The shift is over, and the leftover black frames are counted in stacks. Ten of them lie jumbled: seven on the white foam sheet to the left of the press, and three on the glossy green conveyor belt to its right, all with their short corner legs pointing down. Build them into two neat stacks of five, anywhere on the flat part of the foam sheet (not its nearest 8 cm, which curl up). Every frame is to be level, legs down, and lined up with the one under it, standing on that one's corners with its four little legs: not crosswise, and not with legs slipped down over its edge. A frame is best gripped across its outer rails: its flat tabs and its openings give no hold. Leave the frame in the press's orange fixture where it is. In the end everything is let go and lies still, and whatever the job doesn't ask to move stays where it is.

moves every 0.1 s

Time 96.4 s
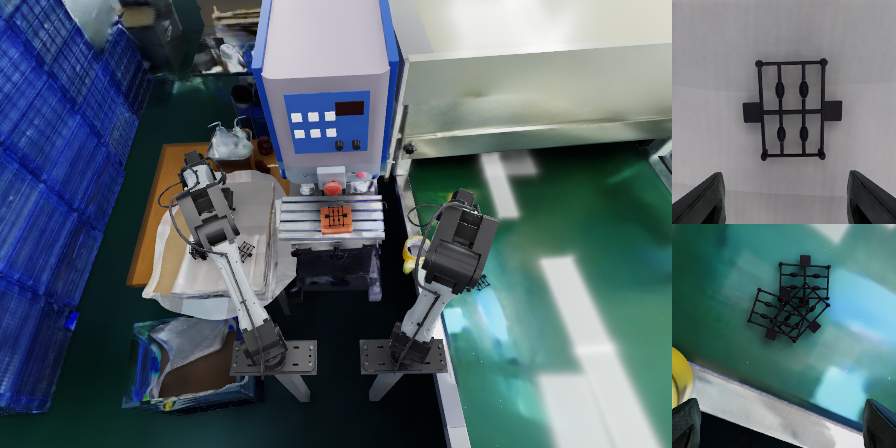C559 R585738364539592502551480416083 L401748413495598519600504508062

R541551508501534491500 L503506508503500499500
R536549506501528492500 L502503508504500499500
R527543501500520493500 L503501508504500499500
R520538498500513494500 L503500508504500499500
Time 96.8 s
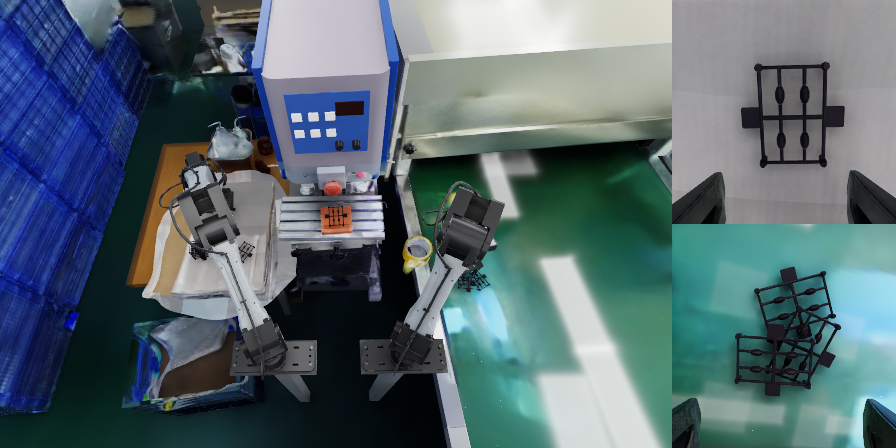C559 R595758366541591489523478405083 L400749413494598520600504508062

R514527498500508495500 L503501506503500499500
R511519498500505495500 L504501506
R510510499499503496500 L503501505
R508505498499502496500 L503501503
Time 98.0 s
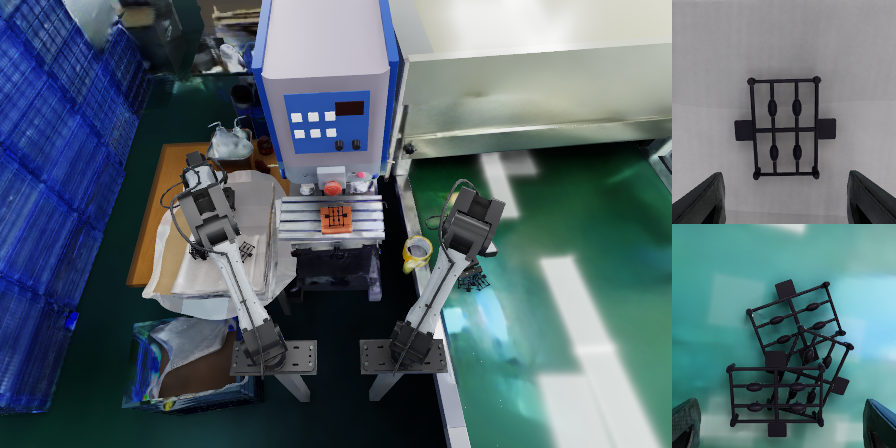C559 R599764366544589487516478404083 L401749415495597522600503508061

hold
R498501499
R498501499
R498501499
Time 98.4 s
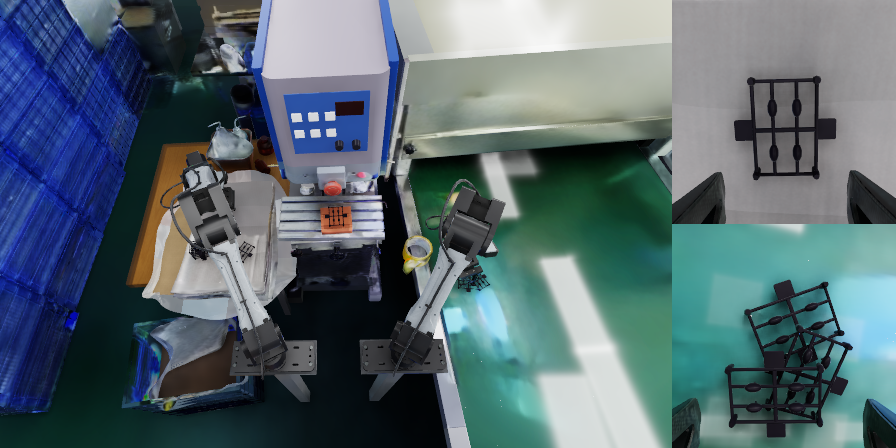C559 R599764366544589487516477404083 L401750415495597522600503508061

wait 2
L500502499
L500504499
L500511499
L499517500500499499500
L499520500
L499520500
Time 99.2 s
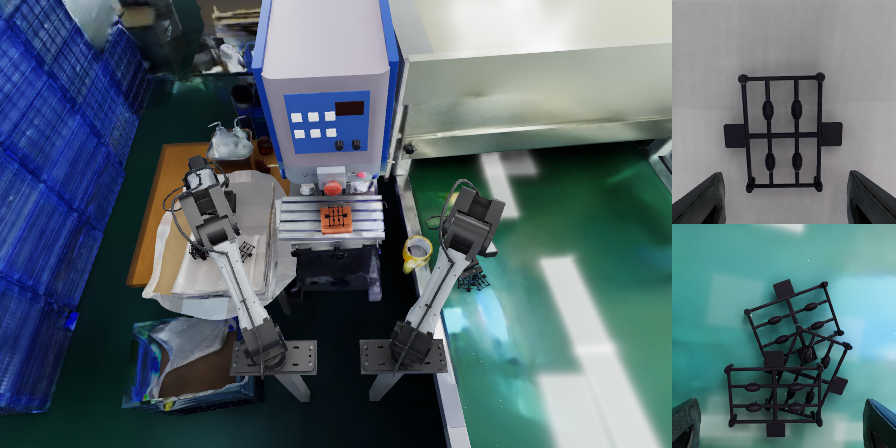C559 R599764366544589486516477404083 L402755414496598521600502508061

L499513501501499499500
L498508503
L497503503
L497500503
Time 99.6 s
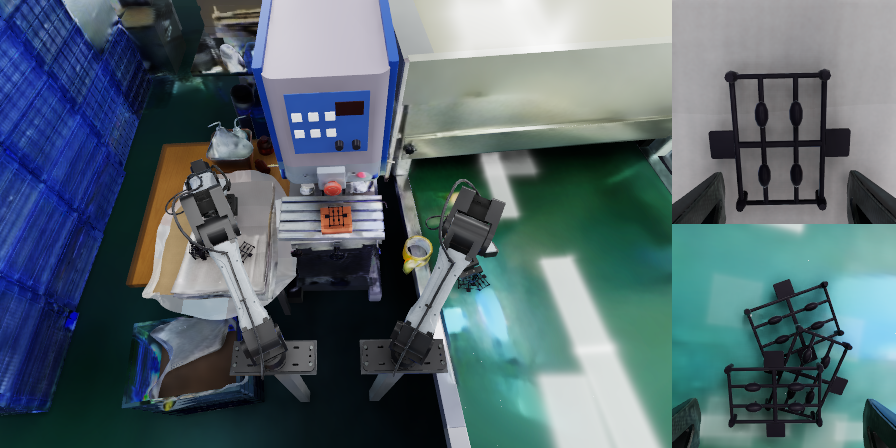C559 R599764366544589486516477404083 L402758414497598520600502509061

L497498503
L498498503
L498498503
L498498503
L498498502
L499498502
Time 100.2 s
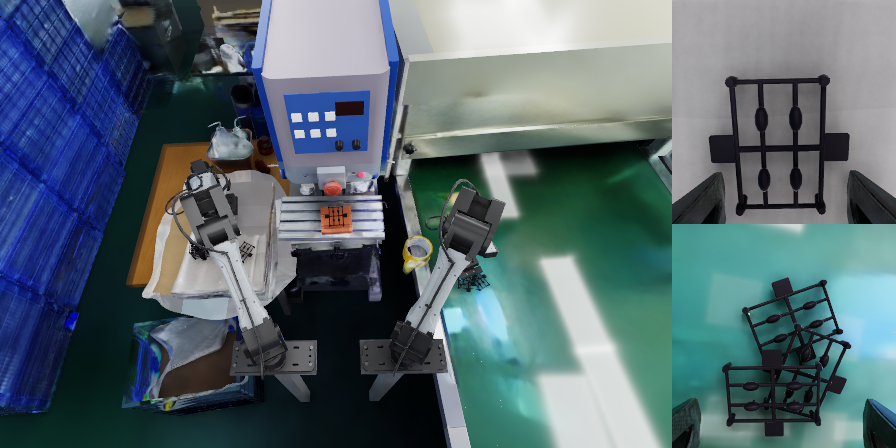C559 R599764366544589486516477404083 L402758415497598521600501509061

L499498502
hold
hold
hold
L499499501500500500472
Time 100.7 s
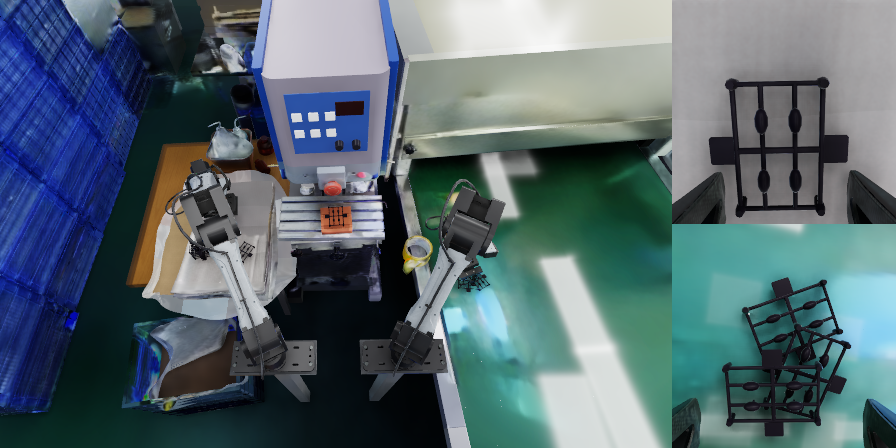C559 R599764366544589486516477404083 L402758415497598522600501509055

L499499501500500500472
L499499501500500500485
L500499500500500500493
L500500499500500500493
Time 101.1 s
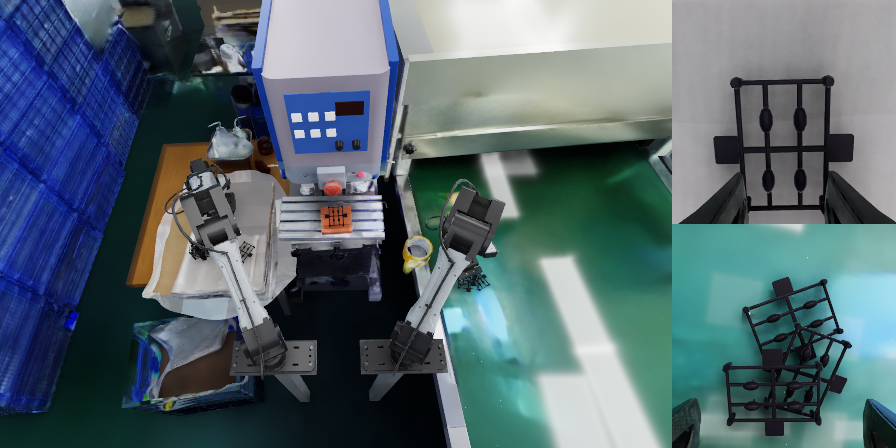C559 R599764366544589486516477404083 L402757416497597522600501509040

L501501499500500500493
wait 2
L499495501
L498488503502500501490
L499478502
L500468501502500501504
L503465494
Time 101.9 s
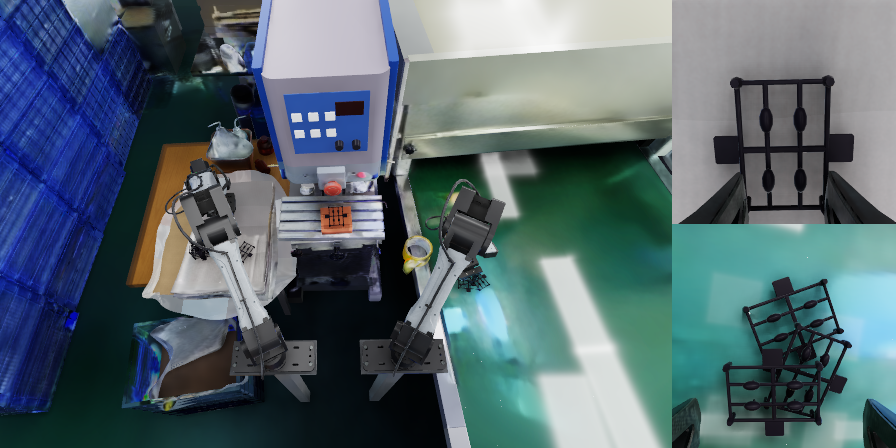C559 R599764366544589486516477404083 L402757415497598521600501509040

L505462489502502501500
L511465477503509501490
L514470469503515502490
L521476455503526502504
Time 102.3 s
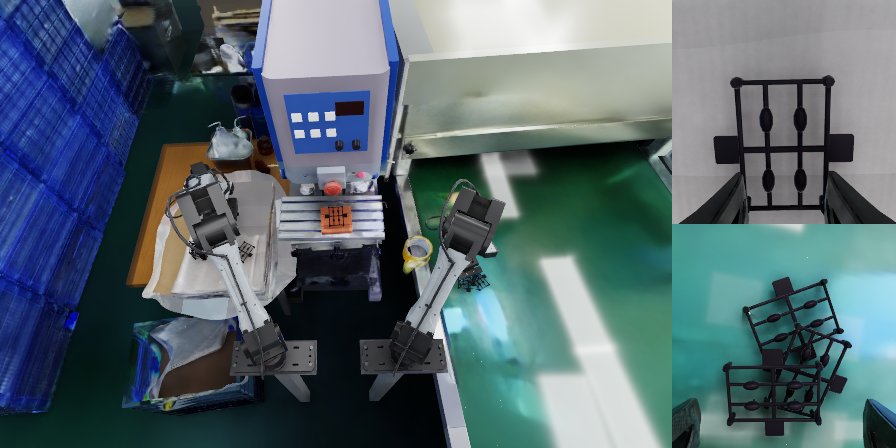C559 R599764366544589486516477404083 L408752404501598518600499501040

L522478448504533503500
L522479448506537504500
L520478453508538505490
L516480464508533505490
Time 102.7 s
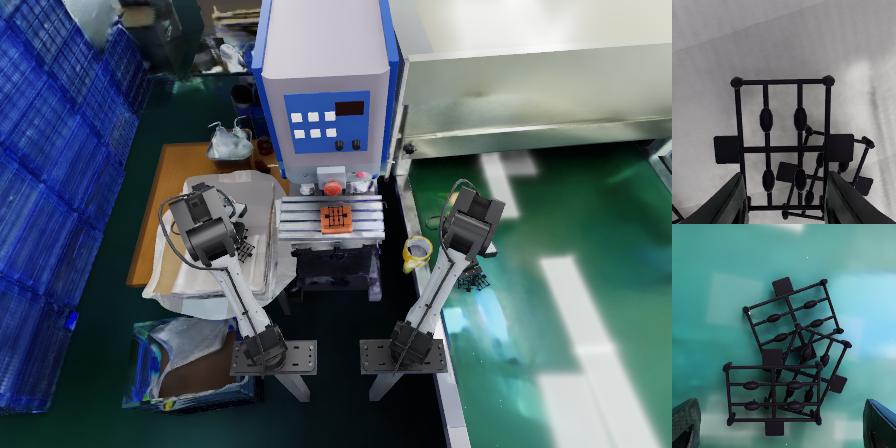C559 R599764366544589486516477404083 L417750383508599515595497470040

L513482472508528504504
L508487482507520503500
L506492487506513503500
L502501495504508502500
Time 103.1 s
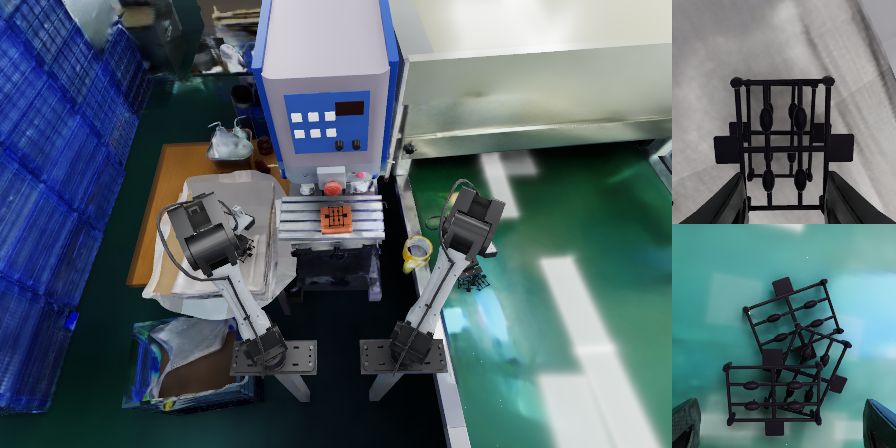C559 R599764366544589486516477404083 L420750375509598516589499454040

L500508500503505501490
L498505504503503501504
L499504502502502500500
L500502499
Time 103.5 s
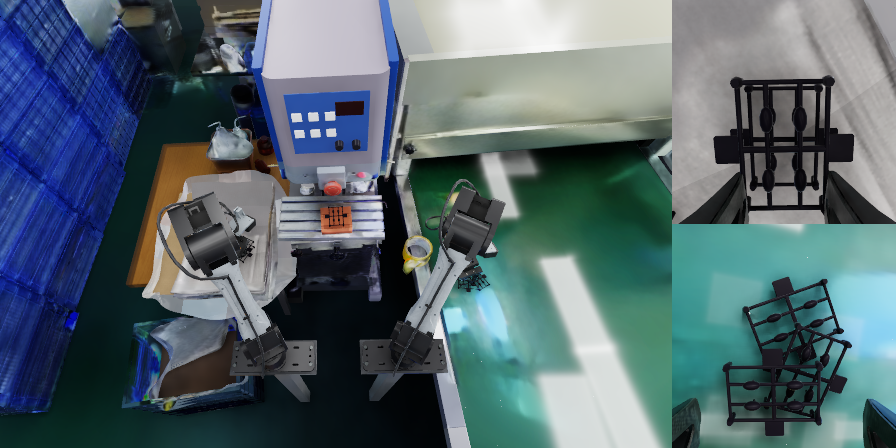C559 R599764366544589486516477404083 L420751376508598518588502452040

L501501498501502499490
L501501498
L501501497500501499504
L501501497
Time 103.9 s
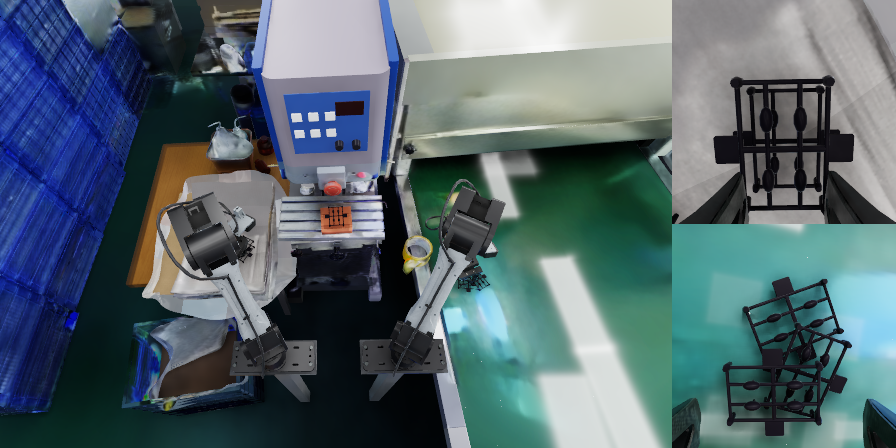C559 R599764366544589486516477404083 L420751376508598519587502451040

L502501497
L502501498500501500490
L501500498
L500499500500500500504
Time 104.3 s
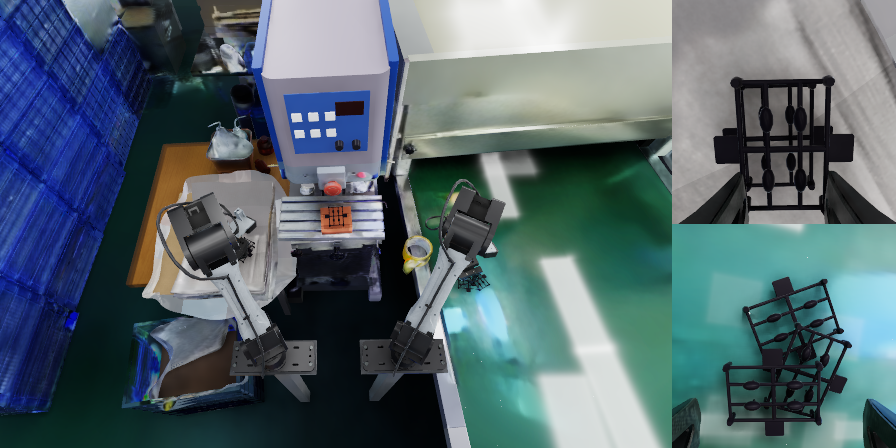C559 R599764366544589486516477404083 L420752375509598518587501451040

L499498501
L499498502
L499498502
L499498502501500500490
L499498502
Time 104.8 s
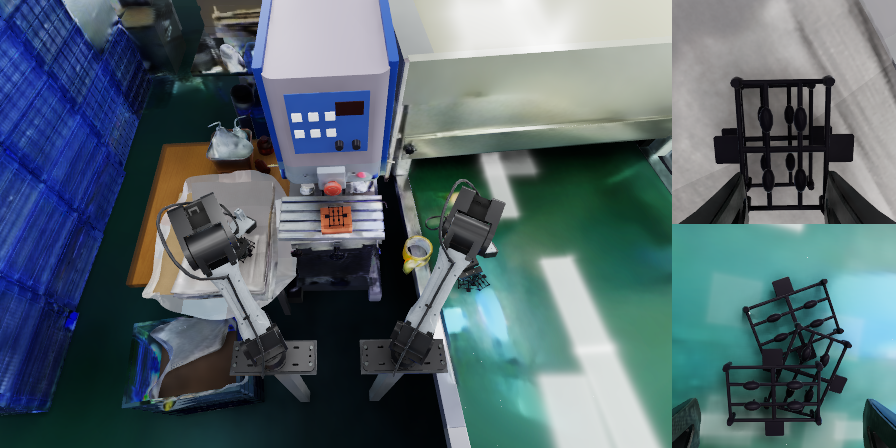C559 R599764366544589486516477404083 L420752375509598518587501451040

L499498502501500500504
L499498502
L499498501
L499498502
L499498501500500501490
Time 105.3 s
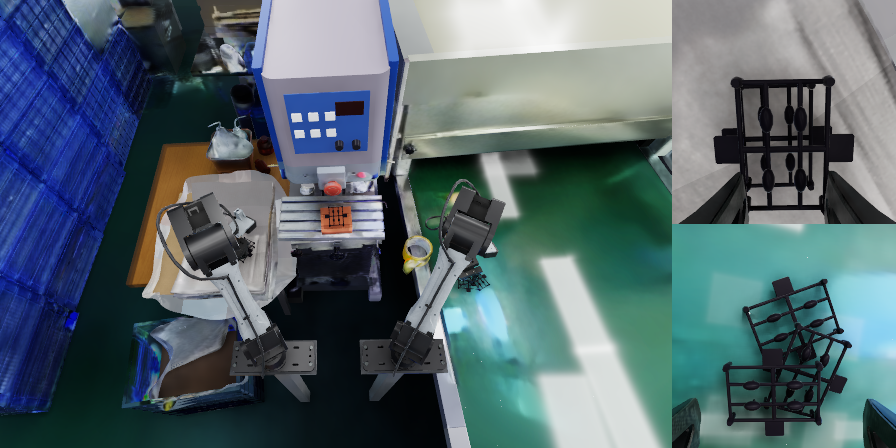C559 R599764366544589486516477404083 L420752375510598518587501451040

L499498502500500501504
L499498501
L499498501
L499498501
R500502500 L498500501500500501490
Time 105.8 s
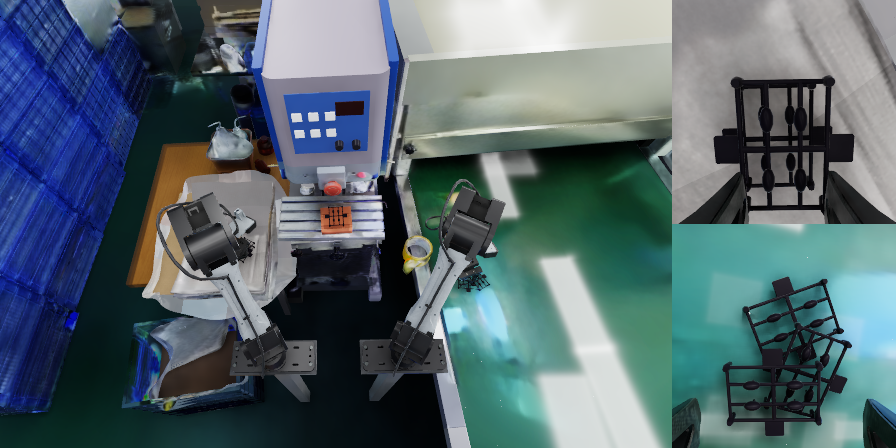C559 R599764366544589486516477404083 L420752375510598518587501451040

R499503499 L498502500
R498509498499499500500 L497505499501499500504
R496513496 L496509498
R496519496498500501500 L496510497
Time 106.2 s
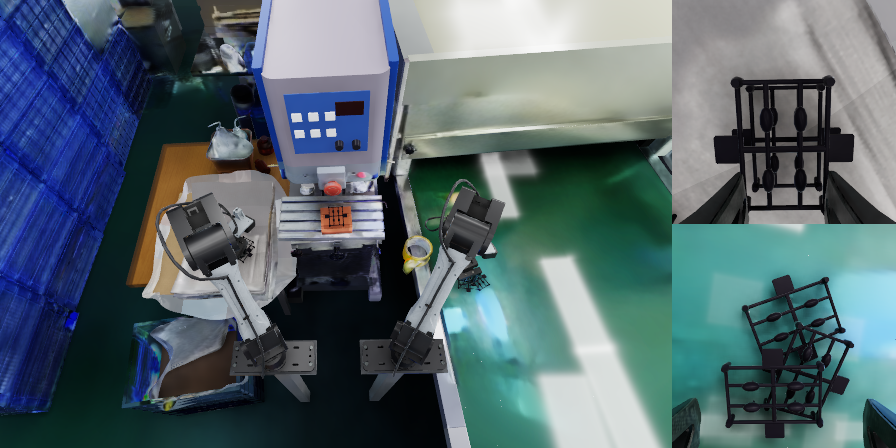C559 R599766366544589487516478404083 L419752376508598520587502451040

R495523495 L498511495501500499490
R496522497498500501500 L501511494
R498518499 L504512493499500498504
R499513502 L505512492498500498500
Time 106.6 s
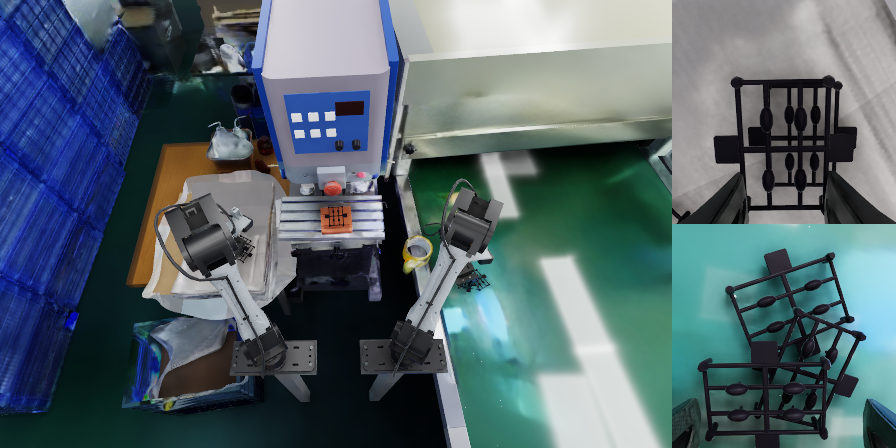C559 R597772363543589484516475404083 L418752376507597522588504452040

R500509503 L506511492498500497500
R500506503 L506511491497500497500
R500504503 L506510493498500498490
R500503503 L504507494
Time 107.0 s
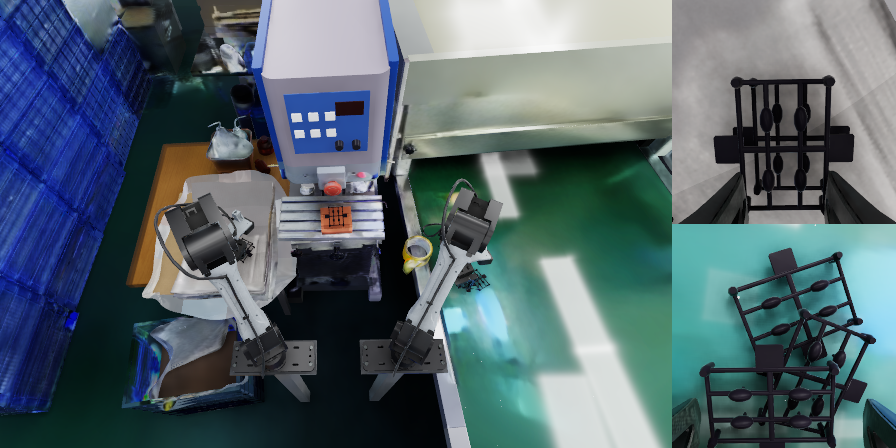C559 R598773364543589485516476404083 L419754375509597521588502452040

R499503502 L502503497499500499504
R499503502
R500501503 L499500502500500500490
R501500504 L498499502
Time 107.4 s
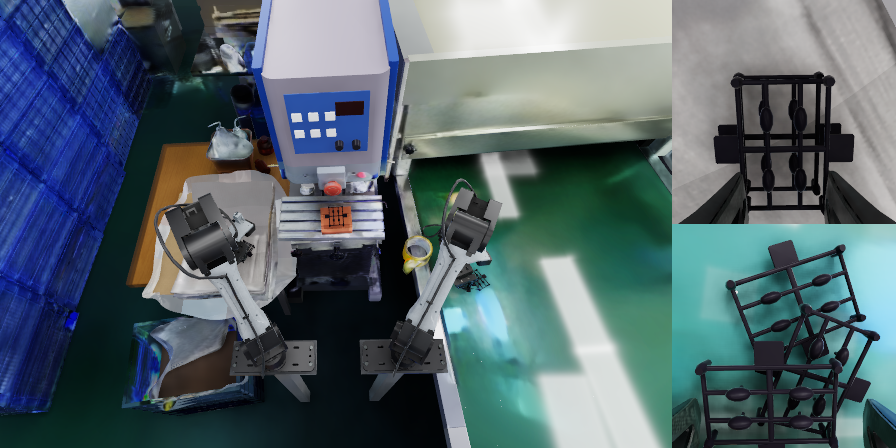C559 R597774364543589484516476404083 L420755374510598520588501452040

R501499503 L498499502500500500504
L498498502
L498498502501500500490
hold
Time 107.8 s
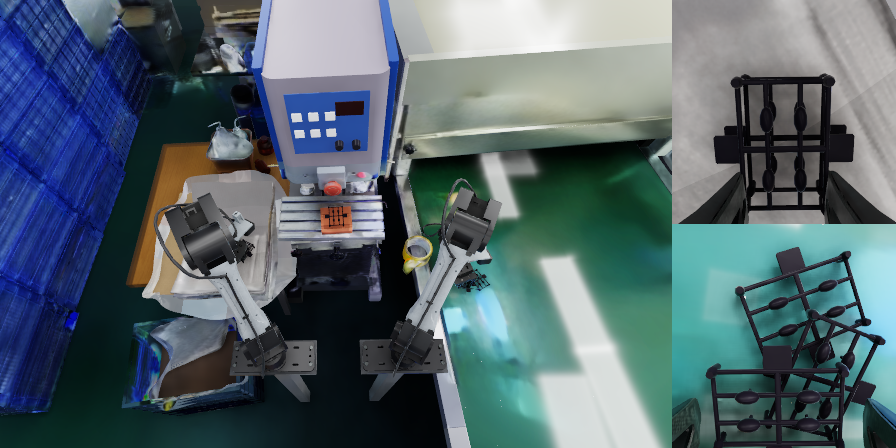C559 R598774365543589485516476404083 L419755374510597520588501452040

L500499500500501500504
hold
L501499500500500500490
R500500499499500501472 L501499500500500500521
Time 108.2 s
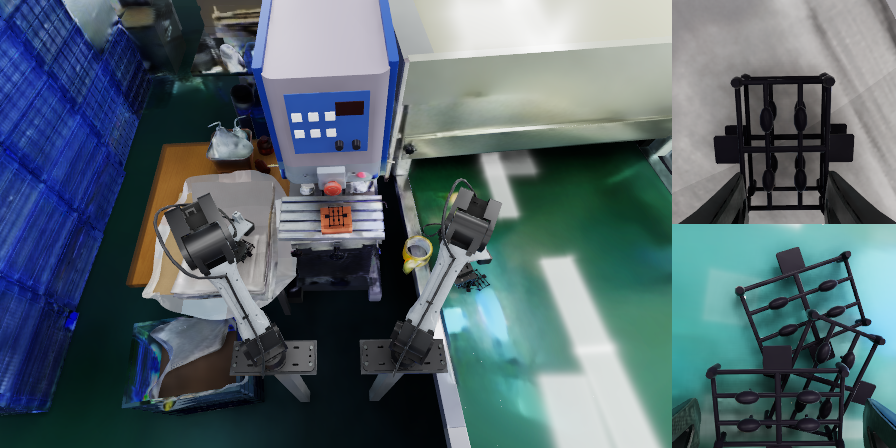C559 R598774365543589485516476404077 L419754374510597520587501451043

R499500499499500501472 L501500500500500500522
R500500499499499500485 L501500500500500500516
R500500499499500500493
R500500500499500500493
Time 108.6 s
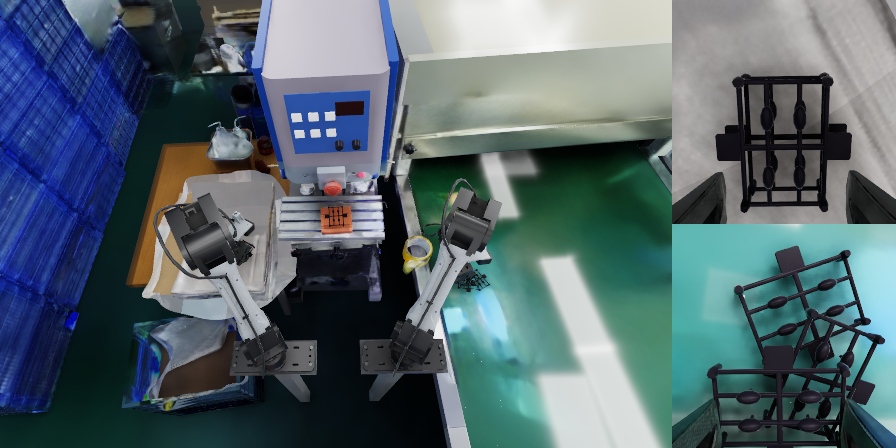C559 R597774364543589485516476404062 L419754374510597520587501451060

R500500500499499500494
R500500499500500500504 L499493503502500501500
R500500500500500500490 L497486506503500503500
R502494504502500499504 L497473506504500503500
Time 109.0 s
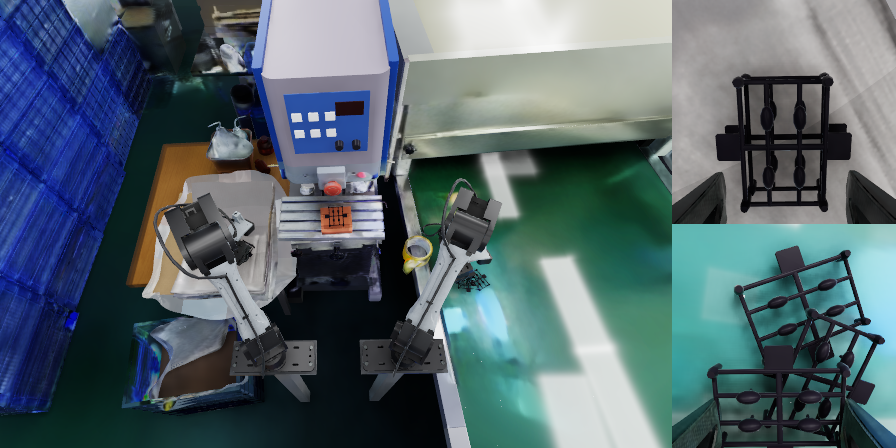C559 R597774364543589485516476404062 L419754374510597520587502451060

R504488508504499498500 L497459505505500504500
R503476506502500499500 L493447499506499504500
R502465504501500500500 L491444493505499503500
R501459502500500500500 L482450483505497500500
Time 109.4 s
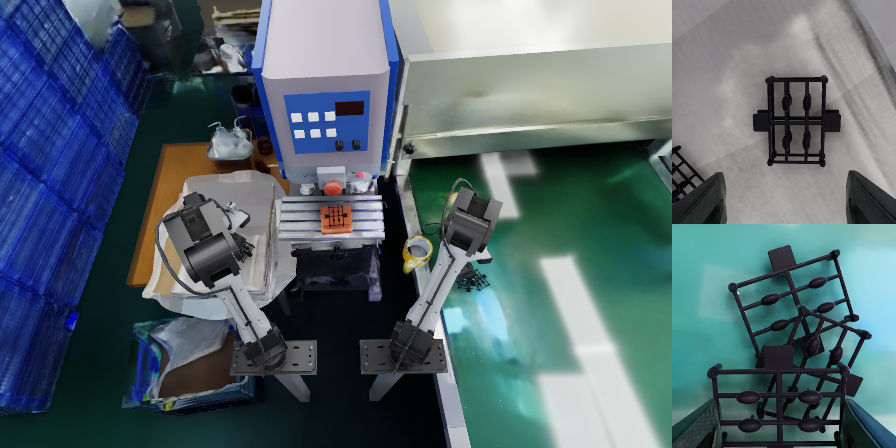C559 R597771364542589483516474405062 L417740374506596526588507452060

R501458502500500500500 L473456475505495498500
R500462501 L460456469508491495500
R500465500 L453452467511489494500
R496454500502497500500 L449447467514489494500
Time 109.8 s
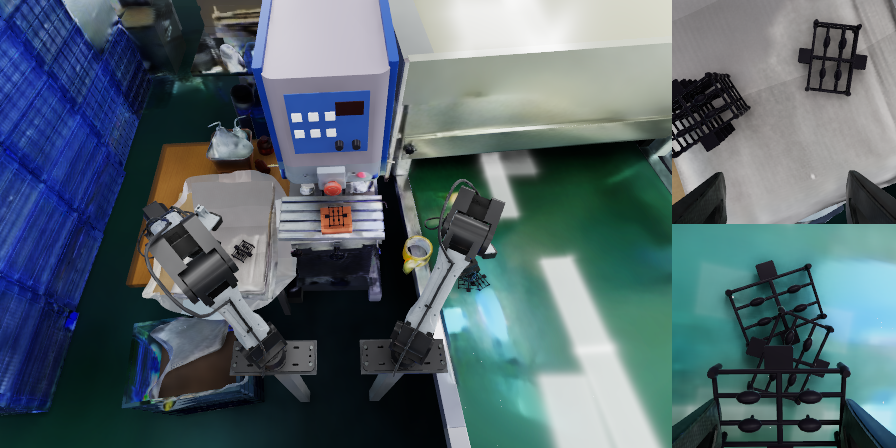C559 R597762363541589482517473405062 L402728364507594534594505466060

R493441500503495499500 L448445467516489494500
R477429492504489500500 L455448469516491495500
R461427482503483501500 L461451472515492495500
R443439470501475503490 L472459478512495495500
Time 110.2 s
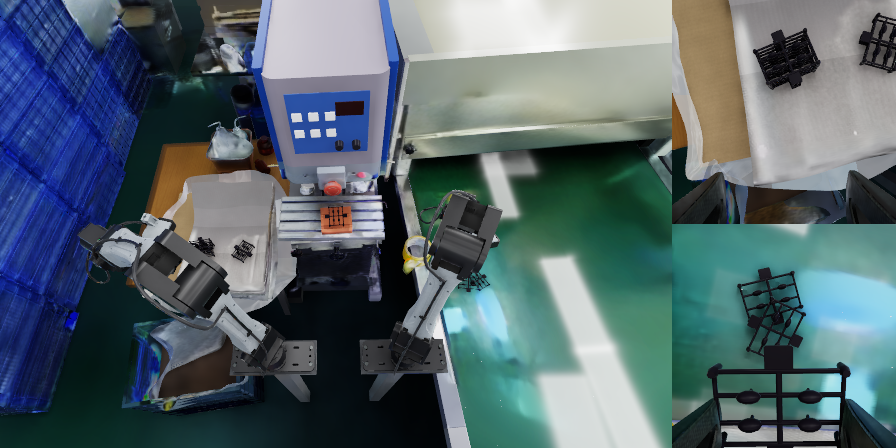C559 R589741361545589491527477406062 L384713352503588548598506482060

R433452466500470504504 L478465483510497496500
R427466467499467505500 L487479489506500496500
R424473471500466506500 L493491492503501495500
R421480477500466506500 L500503496501502494500
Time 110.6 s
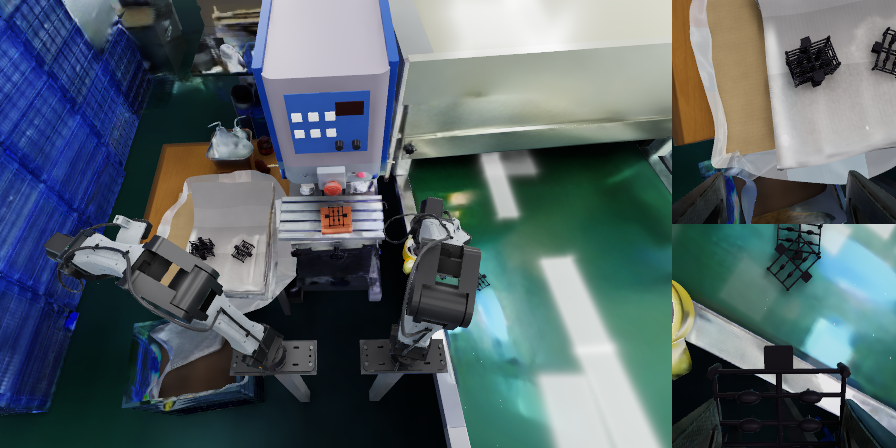C559 R565729352542590508558479422062 L377706348504585553599505485060

R419484479500467506500 L502508499500502494500
R418490483499468506500 L502507500501501495500
R418494485498470506500 L501503500
R419497487498473506500
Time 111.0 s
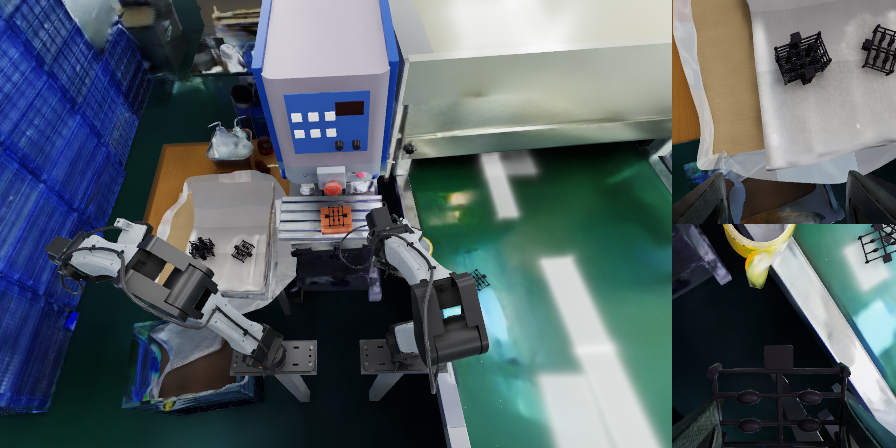C559 R537725348532592523586482453062 L378709348508585552599500484061

R420497489498474506500 L499498500
R419494494499475506500 L499498500
R417492499500474507500 L499498500
R416492500500474508500 L499498500
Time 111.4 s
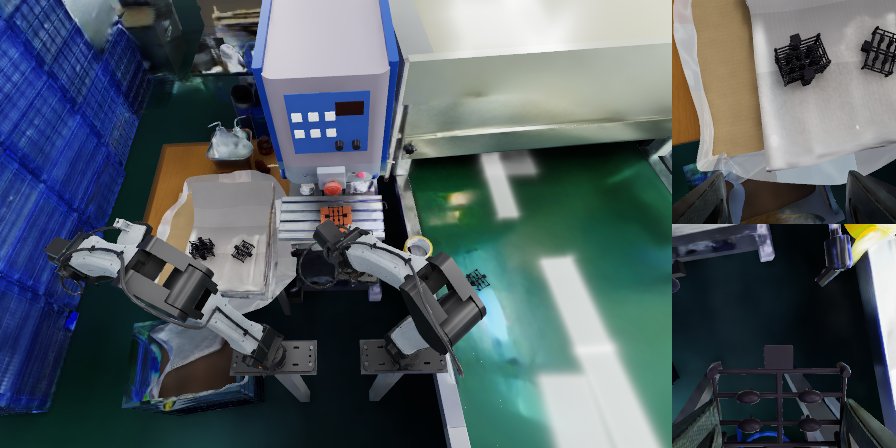C559 R510725345520594528598483486062 L378708348508584553599500484061

R415492499500473508500 L499499501
R414492500499472508500 L499499501
R411492500499470508500
R411492501498468508500
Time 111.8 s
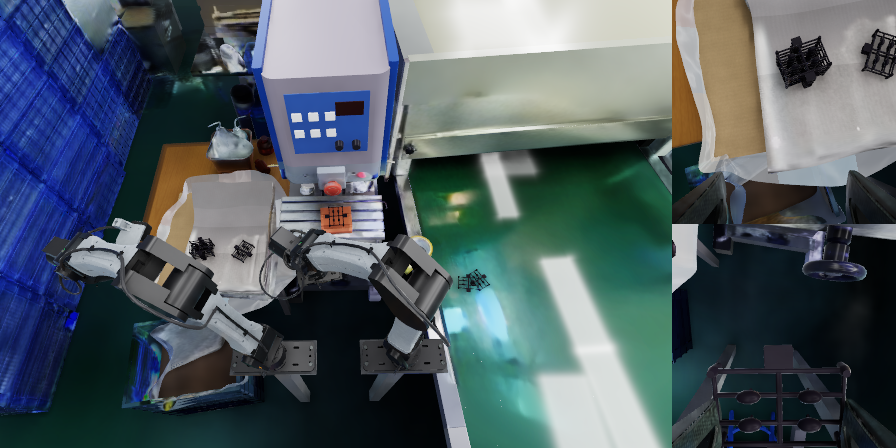C559 R483724344507595530598487517062 L378708348508584554599501484061

R410492500498467507500
R410493503497466506500
R410495507496465506500
R415501519496464505500
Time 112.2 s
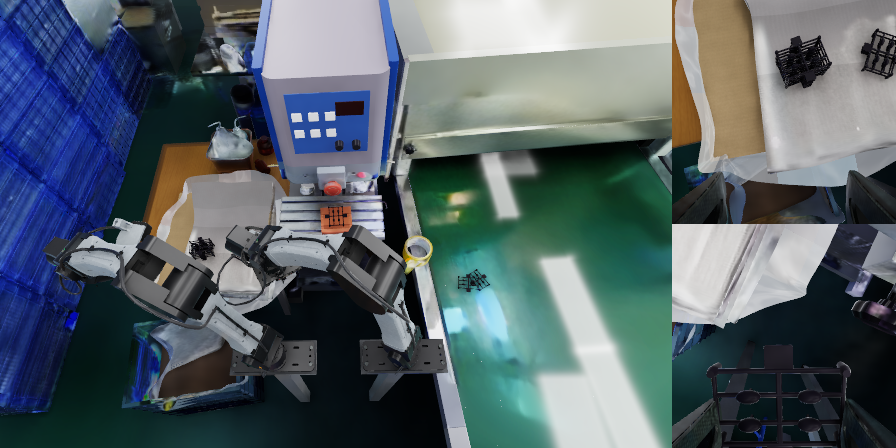C559 R455724346494596527587492548062 L378708348508584554599500484061

R422506528495463504500
R433513541495463503500
R441518551495463502500
R454522557496469502500
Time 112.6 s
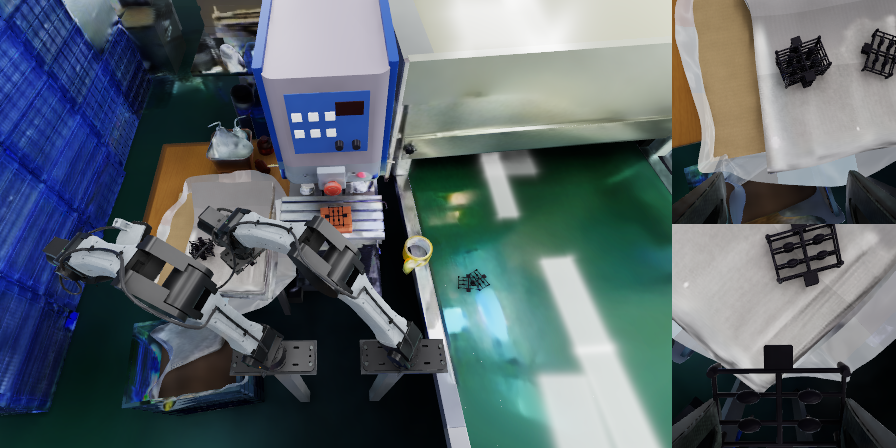C559 R434729357484597520569496572062 L378708348508584554599500484061

R461524556496473501500
R471527540496479500500
R478528527496484500500
R491528511496489499500
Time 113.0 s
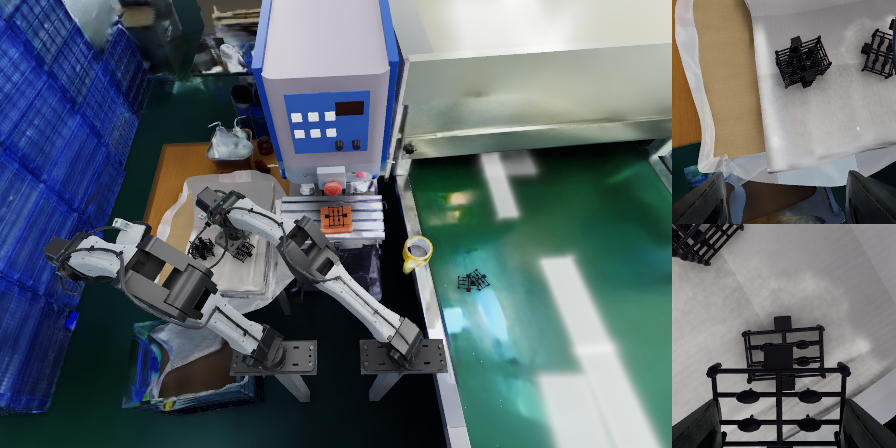C559 R422739376480597516554497584062 L378708348508584554599500484061

R498526504496493500500
R500524500497496500500
R497523501498497502500
R497518502498498502500
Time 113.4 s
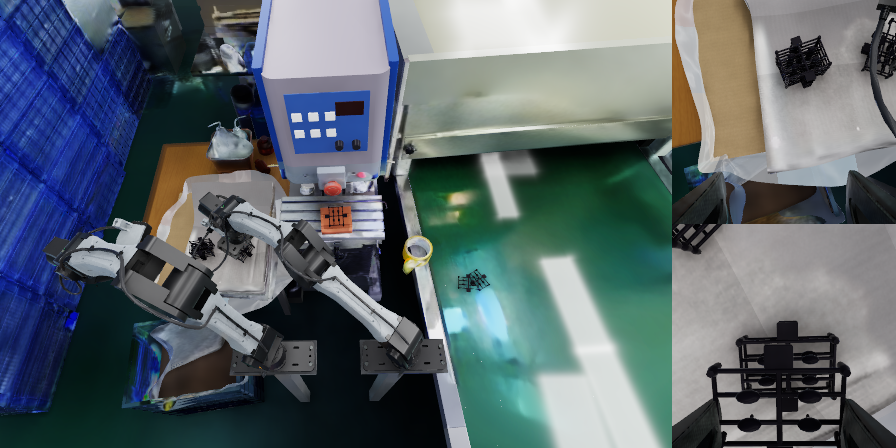C559 R422748376483598513550497587062 L378708348508584554599500484061

R498514502498498502500
R497507501498499503500
R496501502499499504500
R496499503499499504500
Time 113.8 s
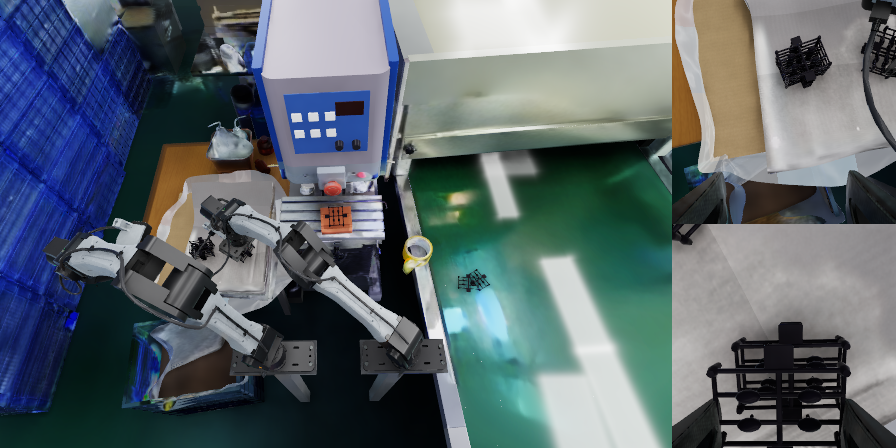C559 R422751375483598512549498587062 L378708348508584554599500484061

R497499502499499503500
R496496503500499503500
R498496504
R499497504
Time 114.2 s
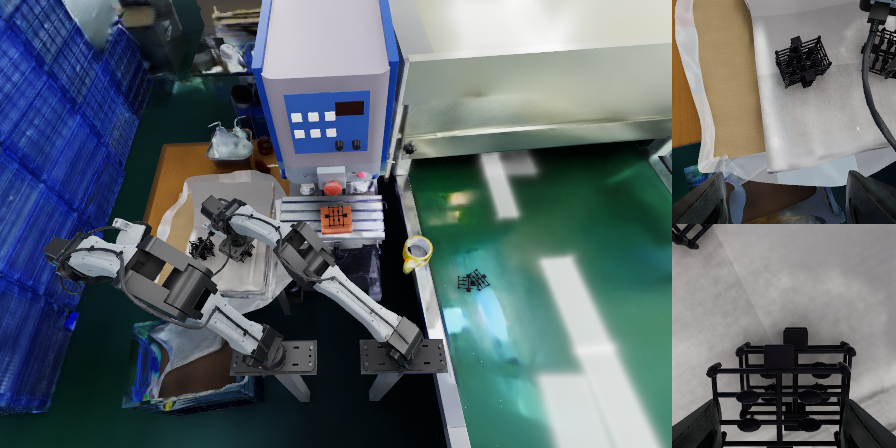C559 R421751376481598511548500588062 L378708348508584554599500484061

R500497502
R500497501500500501490
R500497499500500500504
R499496499
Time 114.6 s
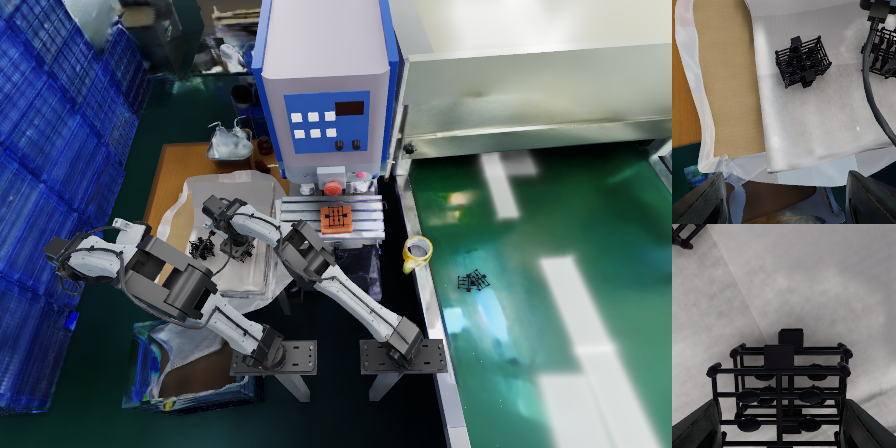C559 R422752376481598511548500588062 L378708348508584554599500484061

R499495500
R499495500
R499495500
R499495500
R499496500
R498495501
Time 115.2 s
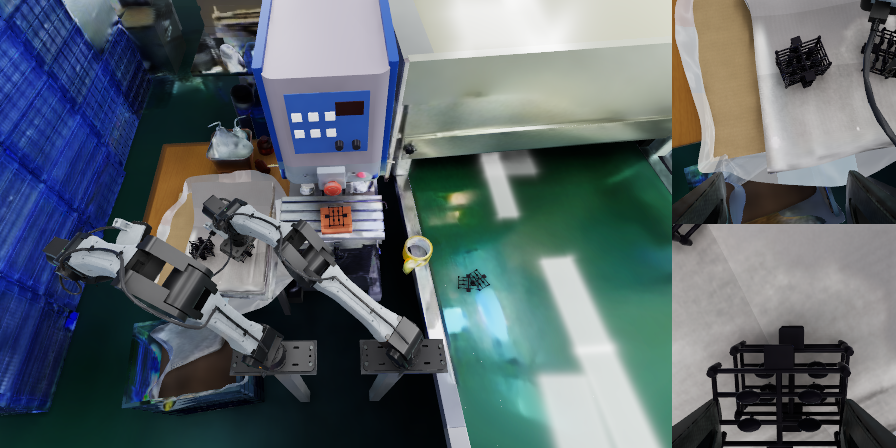C559 R422752376481598510548500588062 L378708348508584554599500484061

R498495501
R498496502
R499498501
R499498501
R499498501501500501490
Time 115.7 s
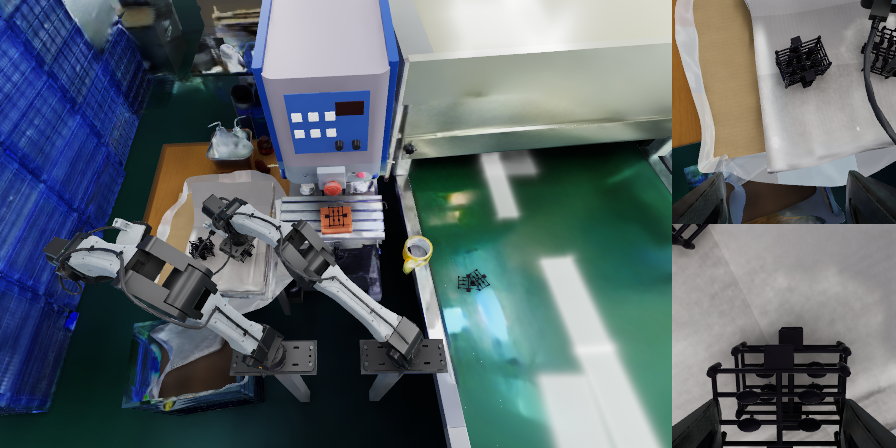C559 R422751376481598510548500588062 L378708348508584554599500484061

R499498501
R500500502500500501504
R501502503
R501504503
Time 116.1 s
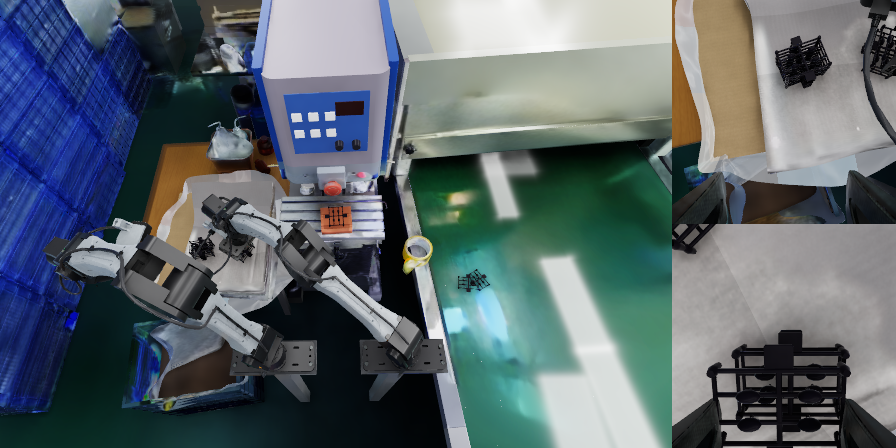C559 R421751376480597511548500588062 L378708348508584554599500484061

R501505503500500501490
R501505503
R501505503500500501504
R502504502
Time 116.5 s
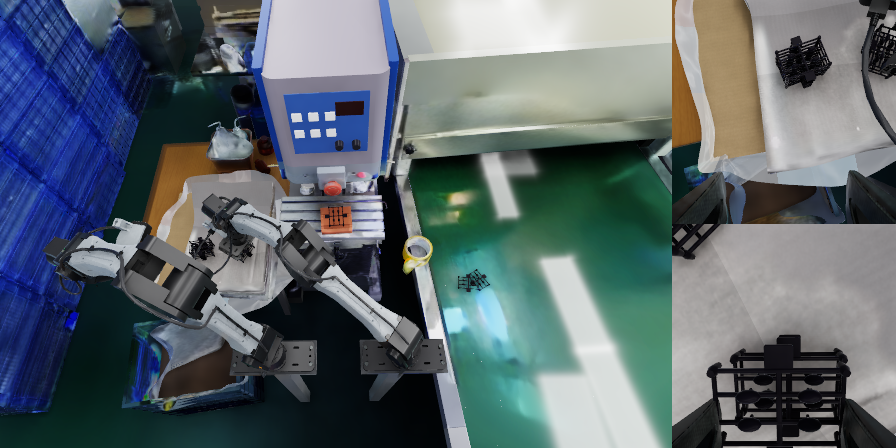C559 R421751377479597512549500587062 L378708348508584554599500484061

R503504501
R503504500499500500490
R502502500
R499498500500500501504
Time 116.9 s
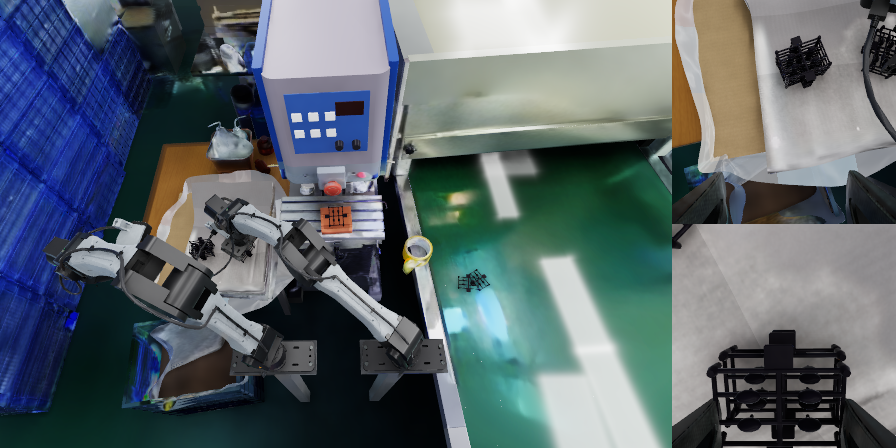C559 R422753377480597511549500587062 L378708348508584554599500484061

R498497500
R498497499
R499498499500500500490
hold
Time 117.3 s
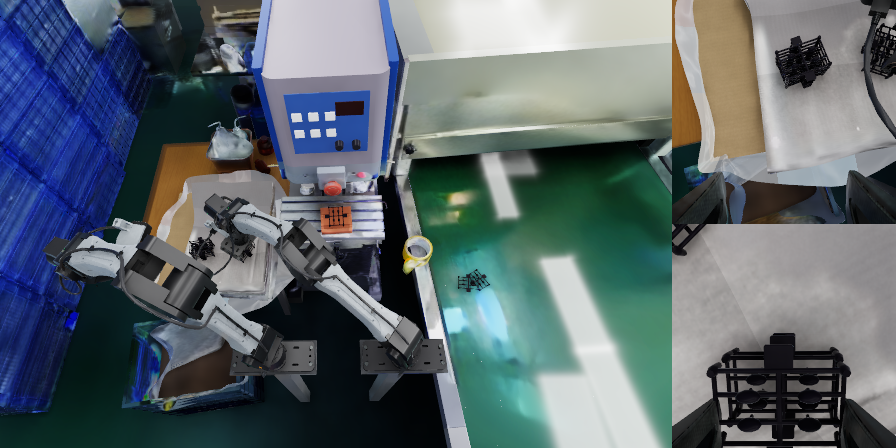C559 R422752377479597511549500587062 L378708348508584554599500484061

R500501499499500500504
hold
hold
R501502501499500500490
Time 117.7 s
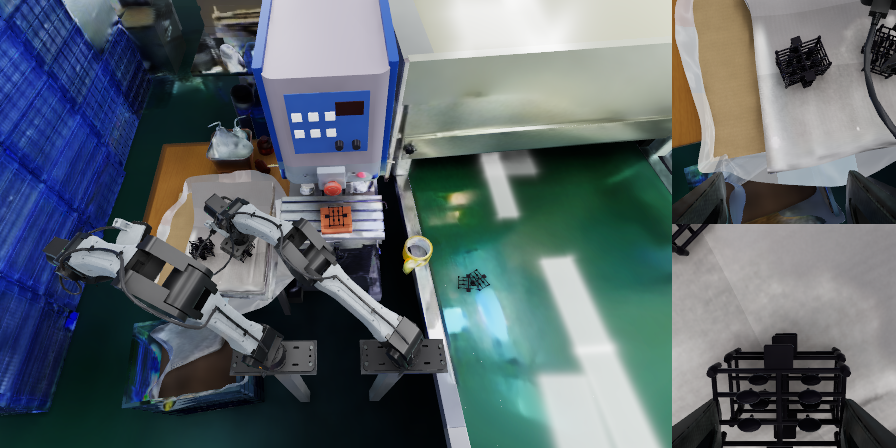C559 R422752377479597511549501587062 L378708348508584554599500484061

R501502501
R501502501500500500504
R501502501
R501502502
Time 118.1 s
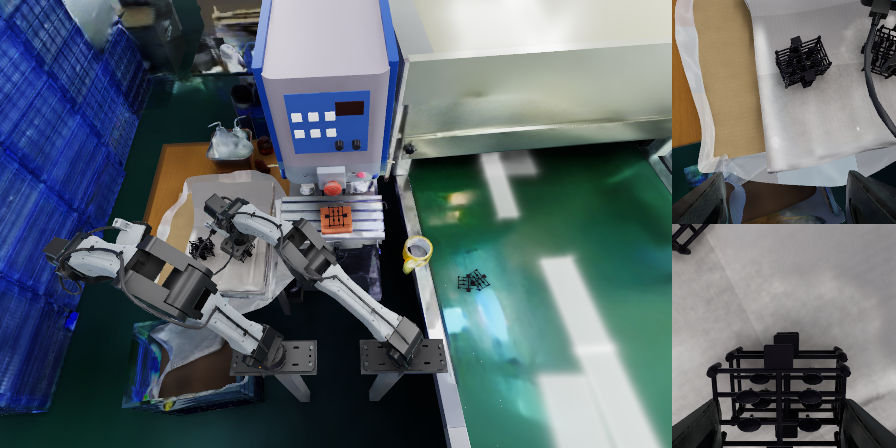C559 R422752377479597510549501587062 L378708348508584554599500484061

R501502502500500500490
R501502502
R501502502500500500504
R500502501
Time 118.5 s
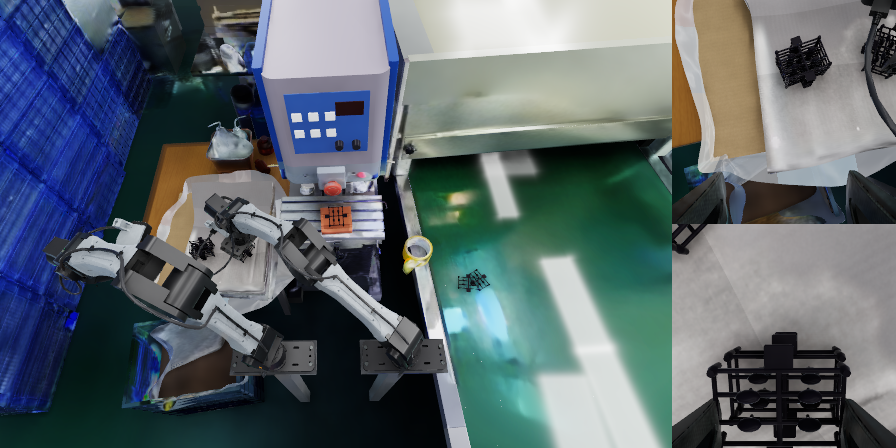C559 R422752377479597510549501587062 L378708348508584554599500484061

hold
R500502500500500500490
hold
R500502500500500500504
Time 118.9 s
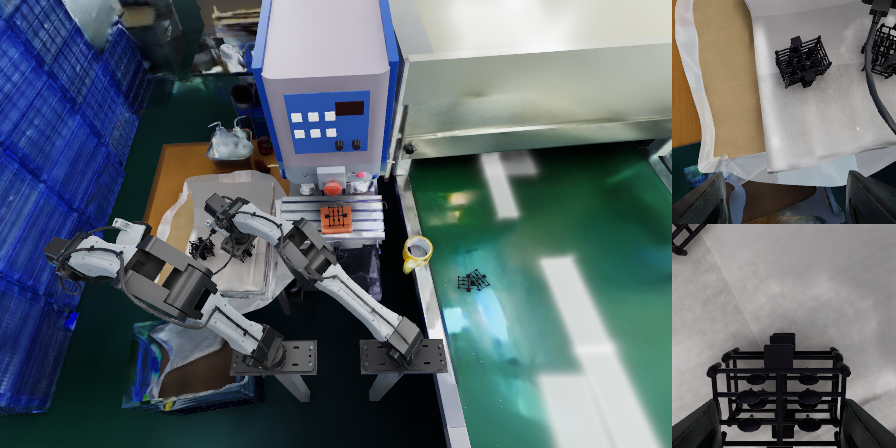C559 R422752377479597511549501587062 L378708348508584554599500484061

hold
hold
R501502499500500499490
hold
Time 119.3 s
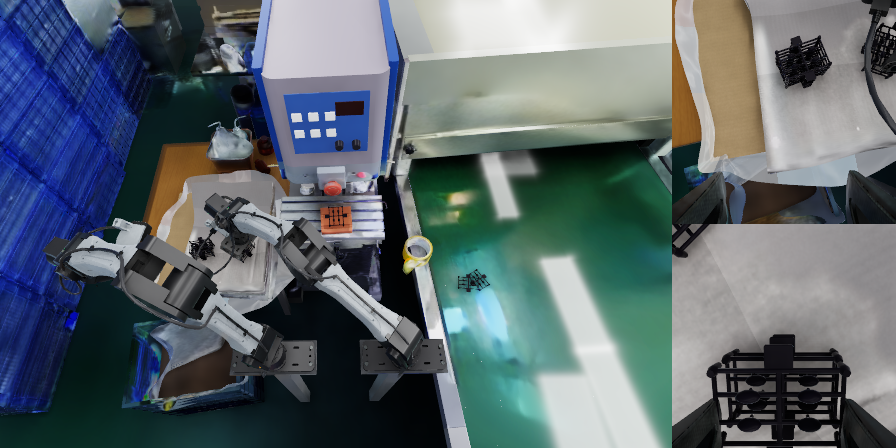C559 R422752377478597511549501587062 L378708348508584554599500484061

R501502499500500499504
hold
hold
R501501499500500499490
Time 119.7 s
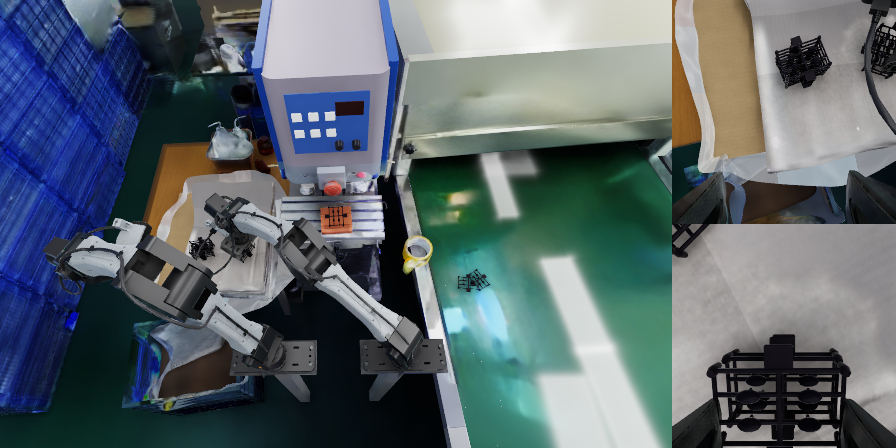C559 R422752377478597511549501587062 L378708348508584554599500484061

hold
R501501499500500499504
hold
R501502500
